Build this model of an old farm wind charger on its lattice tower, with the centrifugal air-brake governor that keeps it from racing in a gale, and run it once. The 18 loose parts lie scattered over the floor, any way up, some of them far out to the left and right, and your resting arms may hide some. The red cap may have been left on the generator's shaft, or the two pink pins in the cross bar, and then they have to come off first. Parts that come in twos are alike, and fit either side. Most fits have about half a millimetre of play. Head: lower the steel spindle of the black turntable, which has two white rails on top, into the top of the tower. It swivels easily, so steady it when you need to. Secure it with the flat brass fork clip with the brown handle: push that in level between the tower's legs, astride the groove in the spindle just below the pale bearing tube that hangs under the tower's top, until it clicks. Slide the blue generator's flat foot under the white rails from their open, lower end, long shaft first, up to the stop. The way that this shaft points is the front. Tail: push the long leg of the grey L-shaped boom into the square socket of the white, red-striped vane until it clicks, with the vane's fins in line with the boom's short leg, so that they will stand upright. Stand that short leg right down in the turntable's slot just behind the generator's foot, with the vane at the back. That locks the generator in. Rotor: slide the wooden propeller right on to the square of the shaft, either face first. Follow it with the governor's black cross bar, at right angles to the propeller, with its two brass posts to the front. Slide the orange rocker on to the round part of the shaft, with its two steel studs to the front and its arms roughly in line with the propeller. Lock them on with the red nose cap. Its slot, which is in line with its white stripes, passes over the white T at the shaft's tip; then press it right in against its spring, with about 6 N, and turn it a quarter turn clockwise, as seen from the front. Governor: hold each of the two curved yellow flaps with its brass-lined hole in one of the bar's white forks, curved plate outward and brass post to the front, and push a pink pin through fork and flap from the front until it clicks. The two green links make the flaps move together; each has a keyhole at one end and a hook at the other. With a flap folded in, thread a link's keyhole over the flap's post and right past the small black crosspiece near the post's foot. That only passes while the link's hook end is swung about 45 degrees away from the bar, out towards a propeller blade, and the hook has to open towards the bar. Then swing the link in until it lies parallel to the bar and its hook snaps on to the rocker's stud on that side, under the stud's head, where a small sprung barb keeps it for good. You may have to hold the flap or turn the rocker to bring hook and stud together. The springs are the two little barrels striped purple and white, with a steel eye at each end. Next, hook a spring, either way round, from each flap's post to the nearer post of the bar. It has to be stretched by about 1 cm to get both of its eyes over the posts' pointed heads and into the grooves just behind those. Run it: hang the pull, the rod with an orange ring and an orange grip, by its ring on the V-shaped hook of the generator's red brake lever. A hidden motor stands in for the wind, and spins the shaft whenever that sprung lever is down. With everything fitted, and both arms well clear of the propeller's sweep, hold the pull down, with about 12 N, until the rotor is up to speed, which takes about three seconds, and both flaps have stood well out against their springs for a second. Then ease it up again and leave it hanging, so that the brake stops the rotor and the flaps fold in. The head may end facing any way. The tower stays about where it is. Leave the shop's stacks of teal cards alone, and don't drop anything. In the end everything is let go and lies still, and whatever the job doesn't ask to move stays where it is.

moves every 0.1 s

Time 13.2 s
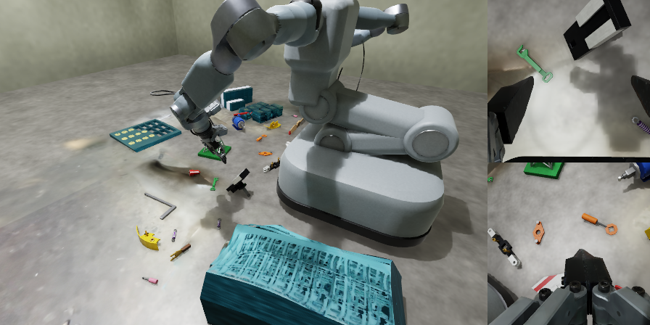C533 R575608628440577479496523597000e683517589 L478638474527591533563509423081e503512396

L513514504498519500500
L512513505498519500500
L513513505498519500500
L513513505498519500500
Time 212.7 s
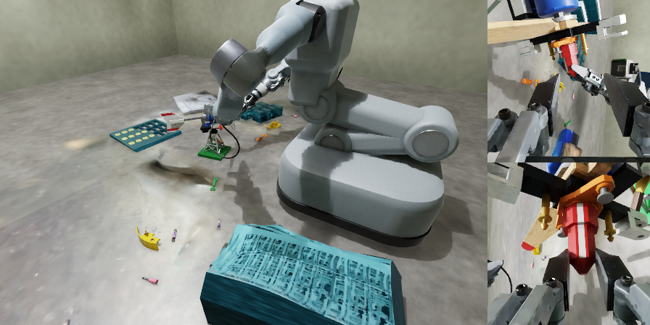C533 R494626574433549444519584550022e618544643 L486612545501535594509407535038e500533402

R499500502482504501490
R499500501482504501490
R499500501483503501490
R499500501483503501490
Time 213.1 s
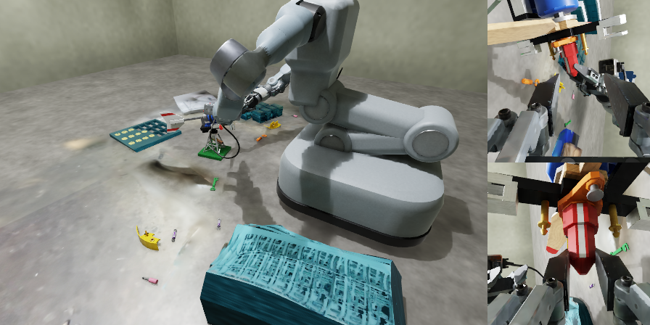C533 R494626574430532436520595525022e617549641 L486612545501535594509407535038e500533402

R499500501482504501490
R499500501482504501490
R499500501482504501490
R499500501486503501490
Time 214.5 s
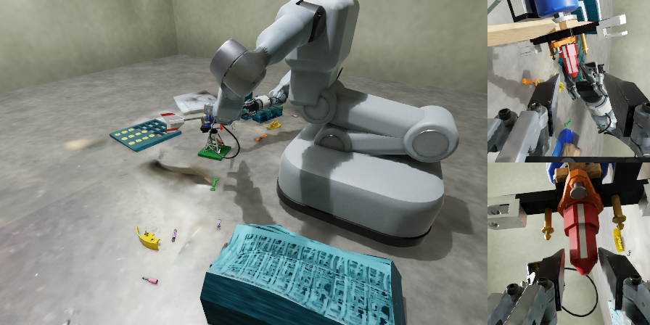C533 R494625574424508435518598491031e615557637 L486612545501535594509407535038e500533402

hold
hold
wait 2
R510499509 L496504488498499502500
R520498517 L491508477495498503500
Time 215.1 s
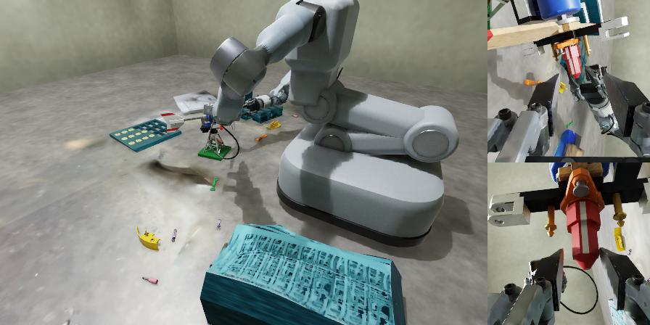C533 R497625577424507435517598491033e616555637 L484613542500537593511407536038e500531401

R525505523504501497500 L489512468493497504500
R526510521506501495500 L490511468493497504500
R527509521506501495500 L490512467493497504500
R518506513504501497500 L494507478496499503500
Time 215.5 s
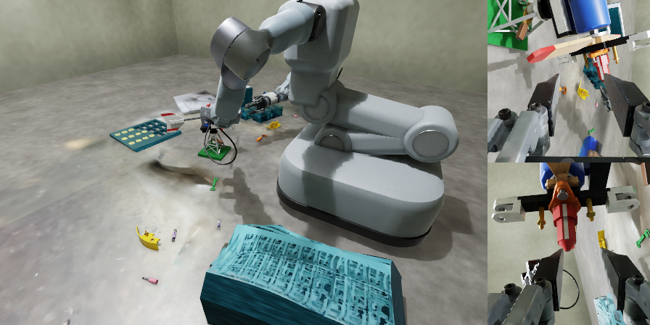C533 R506627585424516437522598498033e623548639 L480617531494544589514412545038e501522399

R518508514505501496494 L494508478496499503473
R523511516507502495494 L490511471494498504473
R527513523509502494500 L487513465492497505481
R519508512505501495500 L492508476495498503495
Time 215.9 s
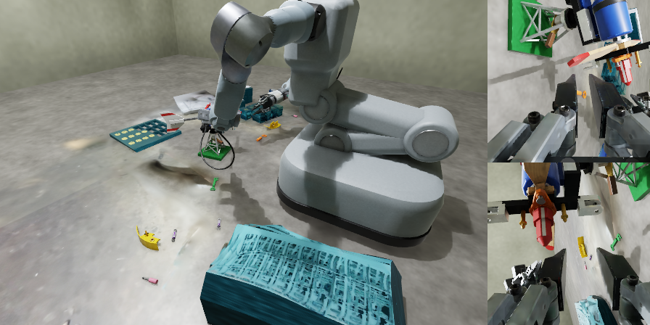C533 R515632593424528441529595507027e629540641 L475621519489551585518417552011e502515397

R517507513505502496500 L493508477496498503500
R522510517506502495500 L490511471494497504500
R528514522508502494500 L488514464492497504500
R518509514506501496500 L493509476495498503500
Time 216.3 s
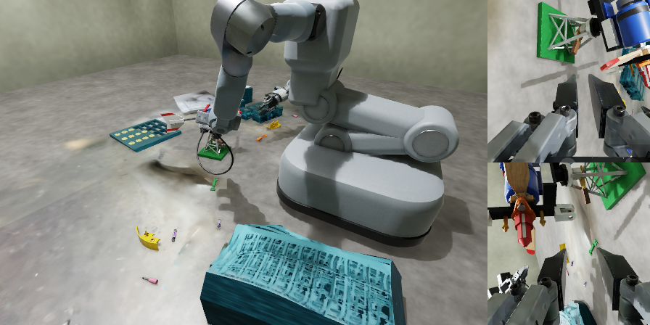C533 R523635600424537446535593514027e633534641 L472624510483556581520421559011e502510397

R518509513505501496500 L492509476495498503500
R522510517507502495500 L491510471494498504500
R528514523508502493500 L487512465493497505500
R518508513505501495500 L492508476495498503500
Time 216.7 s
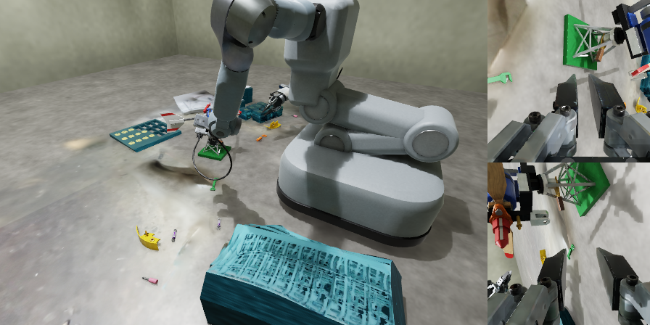C533 R532640607426548452543588523027e637528641 L467629498477562575522428566011e502505397

R517508513505502496500 L493509476495499503500
R522510517507502495500 L490510470494498504500
R529514522508502494500 L488513464493497504500
R518508514505501496500 L492509476495498503500
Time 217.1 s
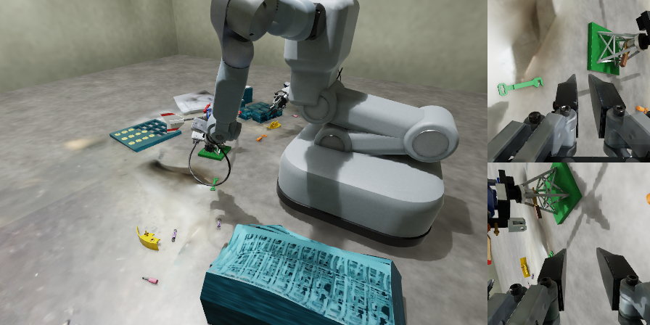C533 R541644615429557459549582530027e640522641 L463632487472566570524434572011e503502397

R519509513505502495500 L492509476495498503500
R522511518507502495500 L489511471494498504500
R528513522508502494500 L487514464492497504500
R519509514505501496500 L492510475495498503500
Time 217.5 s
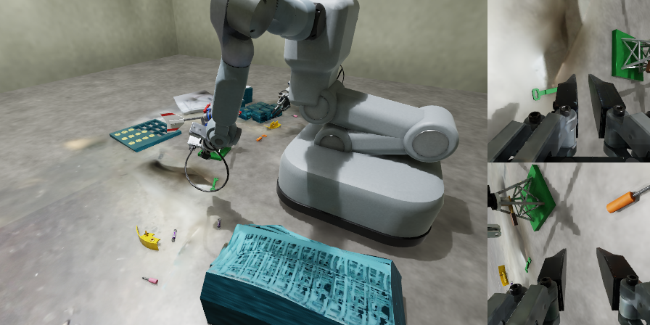C533 R549647622432565467555576536027e641518640 L459637477466569563525441577011e502502397

R519509515505502496500 L493511476495498503500
R523512519507502494500 L491514471494498504500
R529513523509502493500 L489517467493497504500
R518508514505502496500 L493513477495498503500
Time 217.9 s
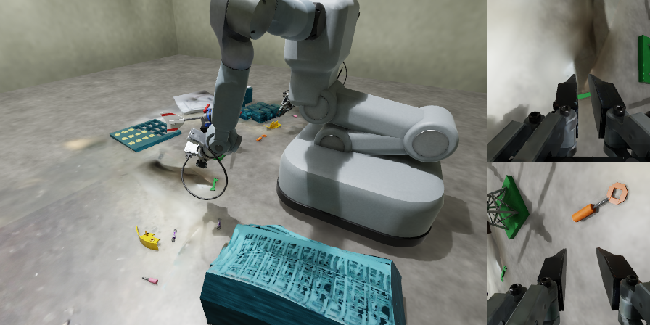C533 R557651629436572475561568541027e643515640 L455641467461572557525448582011e502502398

R519509513505502496500 L493513478496499503500
R523511520507502495500 L491516473495498503500
R528513523508502494500 L489519467493497504500
R519509516505502496500 L493513478495498503500
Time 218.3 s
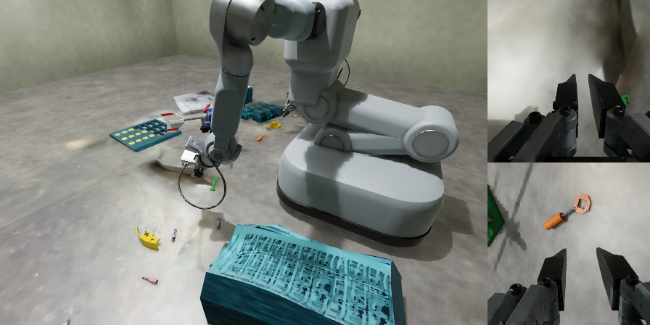C533 R565655636440578484566560545027e643513639 L451647458456574551525456586011e502505397

R518509517505501496500 L494514479496498502500
R521510524508502495500 L491516473494498504500
R526512529509502494500 L490520467493498504500
R518509518505501496500 L494513478496498502500
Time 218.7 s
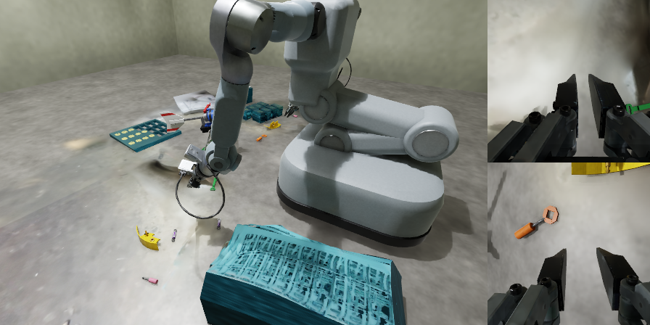C533 R573659645445583493571551549027e644512639 L447654447451575544524463590011e502510397

R516508520505501497500 L492513478495498503500
R518509526507501497500 L490516473494498504500
R522512531509502496500 L490520468494498504500
R515509520506501497500 L493513476495498503500
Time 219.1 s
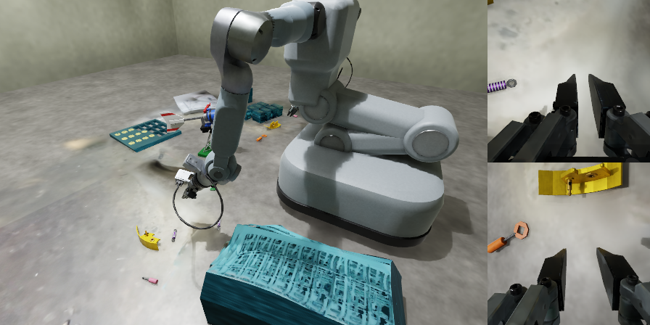C533 R580662655448585503573543553027e644512639 L443660437446575537523471593011e502516397

R513508519505501498500 L493513477495498503500
R515509526506501498500 L491516474495498504500
R520511532508501497500 L490520467493497504500
R513508522506501498500 L493513476495498502500
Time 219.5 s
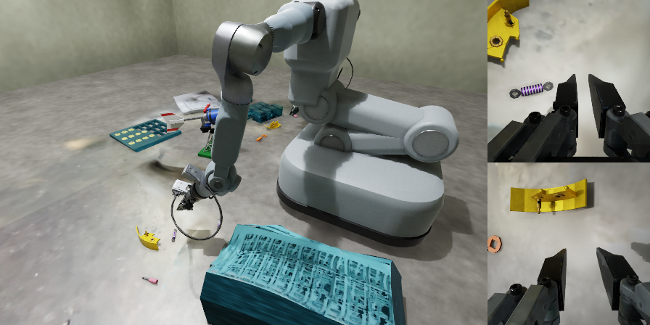C533 R586665665450586511575536555027e643514639 L440666428441575530522479595011e502522398

R513509520505501498500 L492512478496499503500
R515510526506501497500 L490515473495498504500
R519511532508501496500 L491519468493497504500
R513507522506501498500 L493512477495498503500e508515499
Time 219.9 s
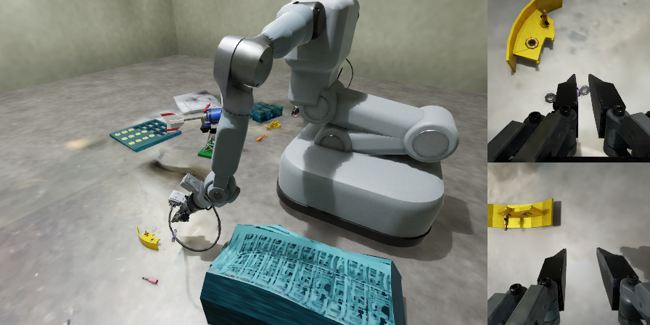C533 R591668675454586520577528557027e642517640 L436672418436574523520487597011e504528398

R513508520505501498500 L493512478495499503500e509516499
R516510526506501498500 L489515471494498504500
R519511532508501497500 L488518467494497504500
R514507522506501497500 L491511477496498503500
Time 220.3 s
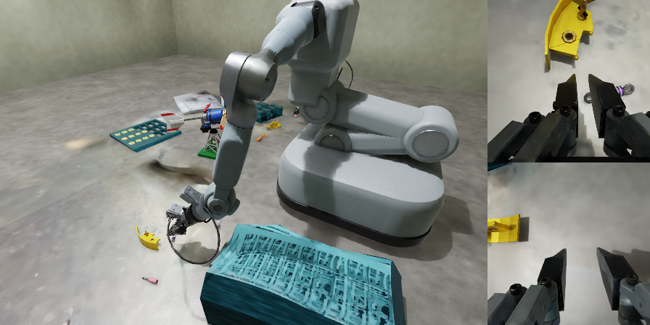C533 R597671685456586528578521559027e641521640 L433679408433572516517495598011e507536399

R513507522506501498500e503512497 L491506484497499503500
R515509527507500498500e502516496 L490506485497499503500
R521511532508501497500 L491509484496499503500
R514507523505501498500 L492505490497499502500
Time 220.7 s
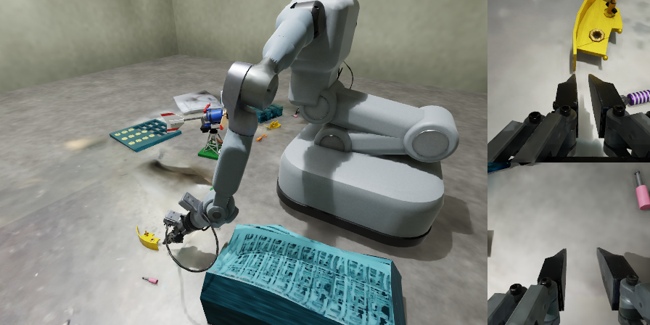C533 R602674694459584535579514560027e642526639 L431682402431571512516499599011e508541400

R513507522505501498500 L495501496
R513508525506501498500 L498499499e505502498
R514508525506501497500 Le505502498
R512506521505501498500
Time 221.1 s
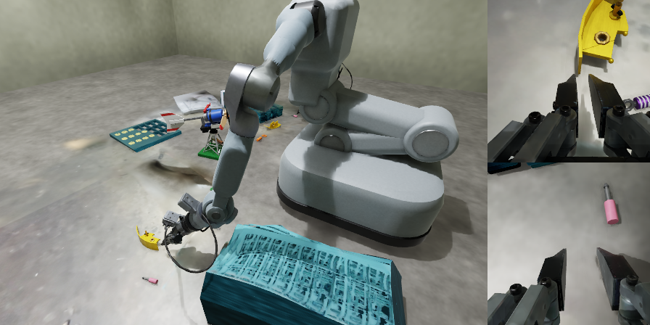C533 R608677703462582542580507560027e640532638 L430682401430571511515500599011e509542400

R508504515504501499500
R507504511503501499500 L498499501
R506504510503501499500
R506503509
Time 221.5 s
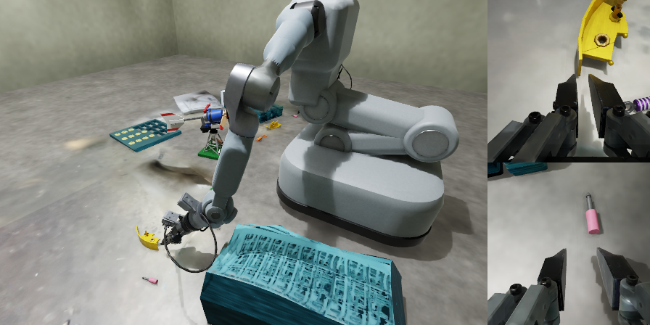C533 R610678708463581546581503559027e640535638 L429682401430570511515500599011e509542400

R505503508502500499500
R505503507
R504503506502500499500
R504503507
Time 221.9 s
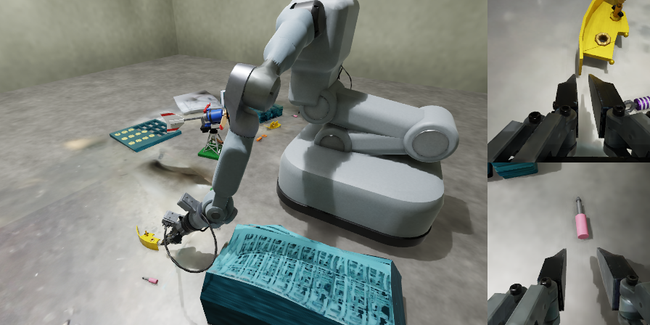C533 R612679711464580548580501559027e639537637 L429682401430570511515501599011e509542400

R503503505
R502502502
hold
hold
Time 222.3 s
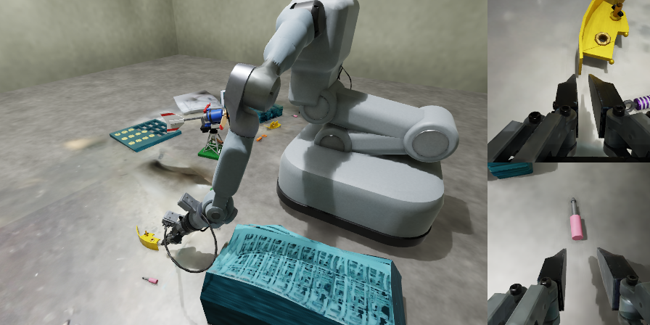C533 R612679712464580549581500559027e639538637 L429682401430570511515501599011e509543400

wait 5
L493508502
L487514503501500500500
L484511503
L484506499
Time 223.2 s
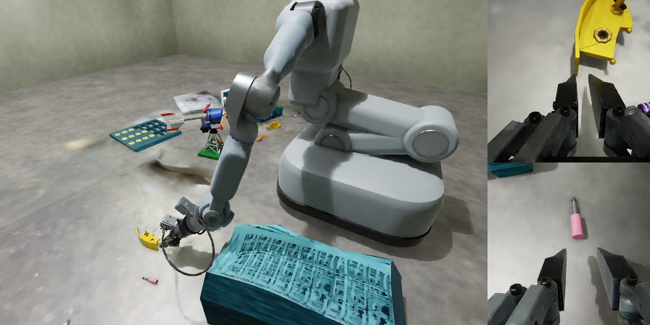C533 R612679712464580549581500559027e639538637 L427687402430571511516499599011e510549403

L486505499
L488506501
L489504500
L490503500
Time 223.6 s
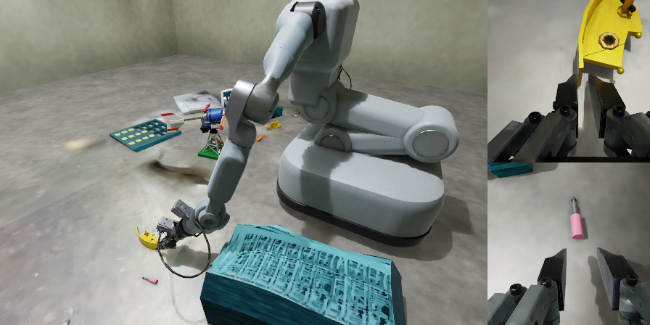C533 R612679712464580549581500559027e639538637 L423690403430571511515500599011e509553405

L491503501
L493501501
L494500500
L494501500
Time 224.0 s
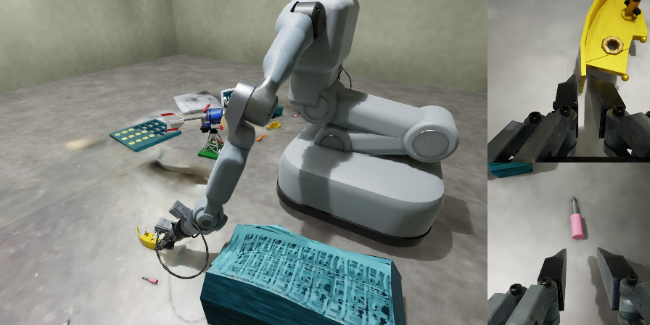C533 R612679712464580549581500559027e639538637 L422691403430571511515500599011e509555406

L495501501
L495500501
L496500500500501500489
L497499501501501500489
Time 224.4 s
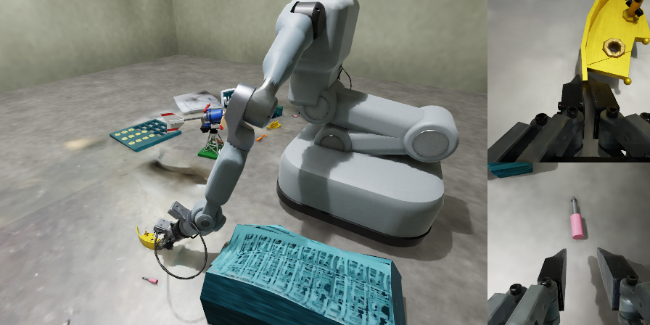C533 R612679712464580549581500559027e639538637 L421692403430571512516500599004e509556407

L498499500500500500495
L498499500
L498499501
hold
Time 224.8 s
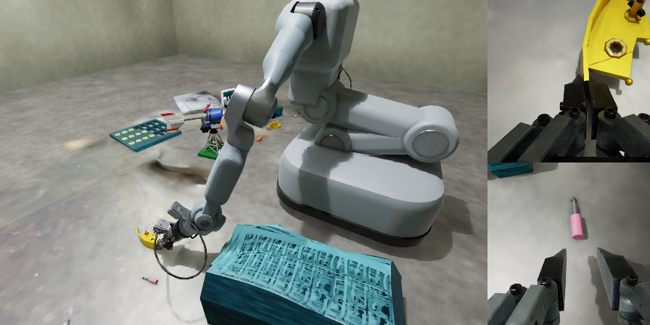C533 R612679712464580549581500559027e639539637 L420692403430571511516500599003e509556407

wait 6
R494508506501498500500
R490515511501497500500
R491514511501497500500
R495509513
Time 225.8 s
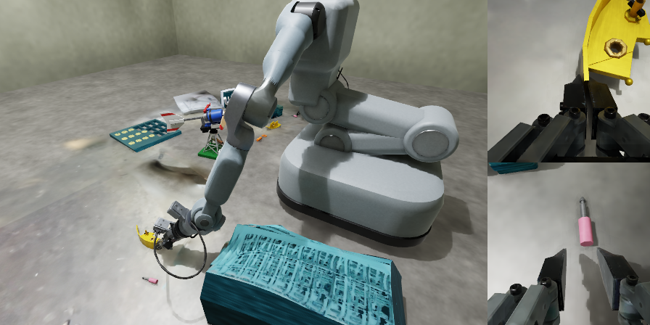C533 R609685714462579547578500562027e635546635 L420692403430571511516500599003e509556407

R497507512
R496508508
R497506507
R498505507500499500500
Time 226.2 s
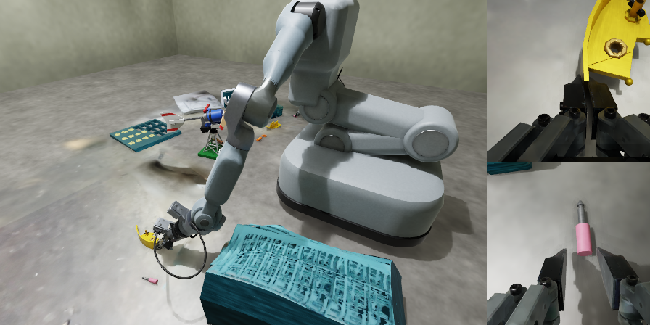C533 R607688716462579548578500562027e633551634 L420692403430571511516500599003e509556407

R498504506
R499502506
R499502504
R498503504
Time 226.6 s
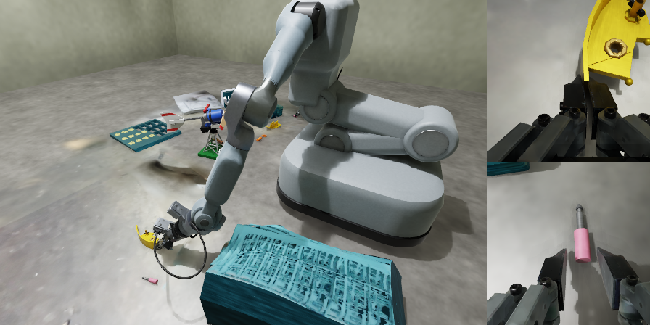C533 R607690718462579547578500563027e630555633 L420692403430571511516500599003e509556407

R498503502
R499501503
R501500502501500500473
R500500501501500500473
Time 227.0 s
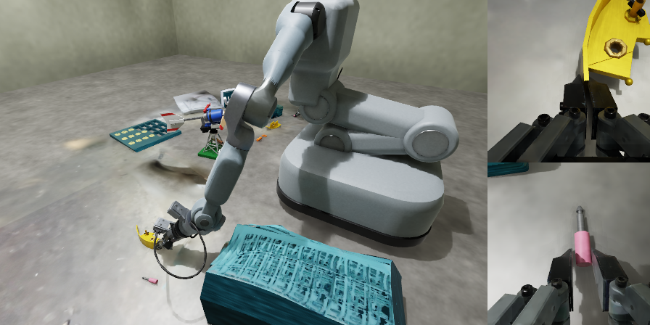C533 R606690719461579548578500563015e629557632 L420692403430571511516500599003e509556407

R501500500500500500483
R501501499500500500488
R501501500500500500489
R500500500500500499488
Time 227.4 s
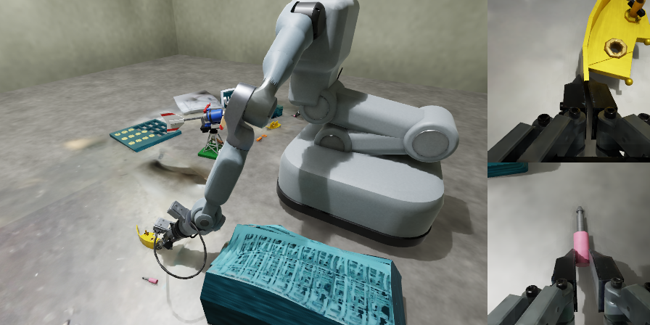C533 R606690719462579548578500563012e629557632 L420692403430571511516500599003e509556407

R500500499
hold
hold
hold
L500487502
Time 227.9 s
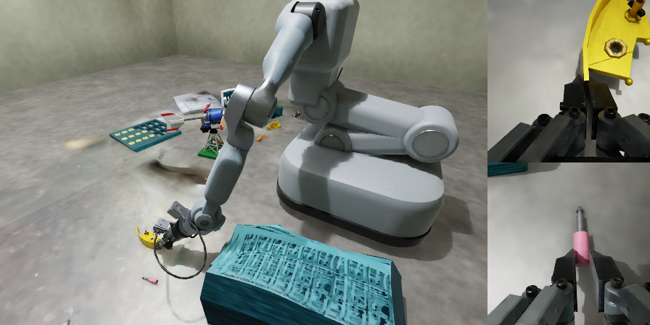C533 R606690719462579548578500563012e629557632 L420691403430571511516500599003e509554407

L500475504
L506466520499504504498
L514466539497507506498
L522471552497508506498
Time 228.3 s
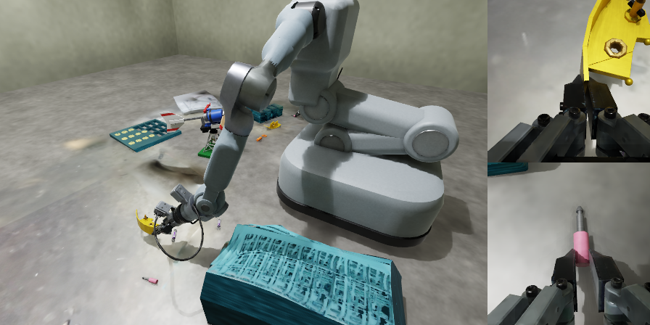C533 R606690719462579548578499563012e629556632 L420676411425565511521507598003e507541401

L522470553498508507498
L522470551498508507498
L521469549497507507498e503484493
L520469549496507508498e504489494
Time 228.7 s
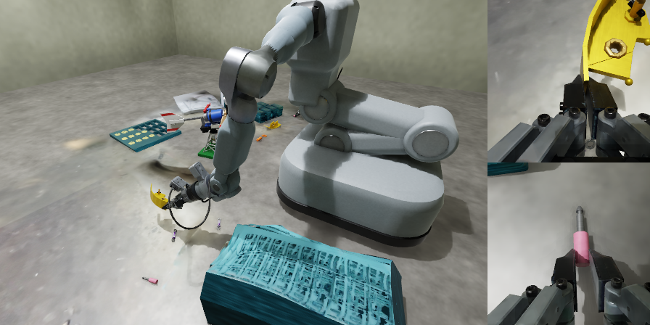C533 R606690719462579548578499563012e629556632 L426664427420557516529515594003e506534398

L519468549497507508498
L518470549497507508498
L519472549496507509498
L518479544497507507498
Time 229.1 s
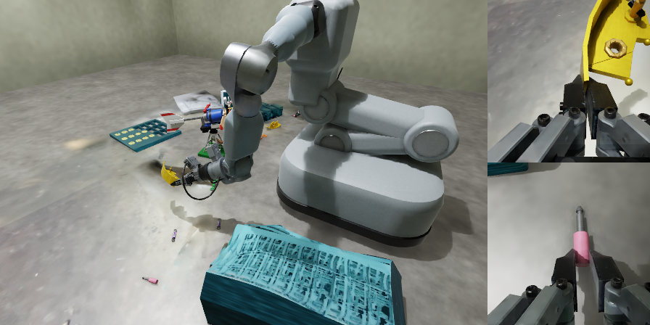C533 R606690719462579548578499563012e629556632 L433649448414545522537528589003e506531397

L515484538498506505498
L512484533498505505498
L509490523499503503498e507507498
L509491523499503503498e508508498
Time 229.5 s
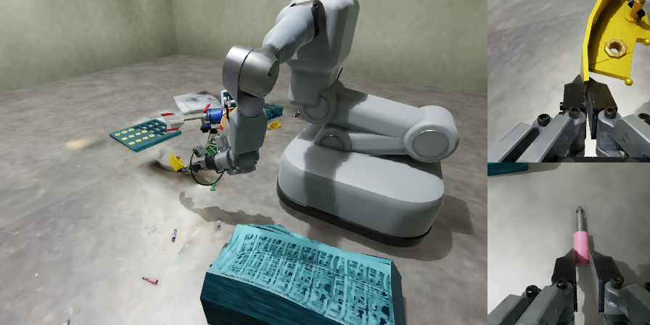C533 R606690719462579548578499563012e629556632 L436643459412540526540533585003e507533397

L510488526497503505498
L513485533497504506498
L510491523499503503498
L508490523499503503498
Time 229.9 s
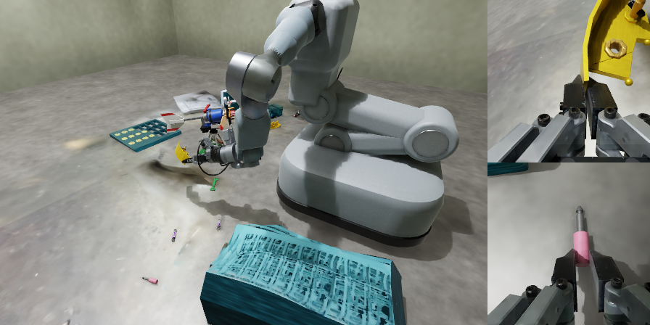C533 R606690719462579548578499563012e629556632 L439638468411535529541539582003e509536397

L509486528497505506498
L512484535498505506498
L509491521499503503498
L508489523499503503498
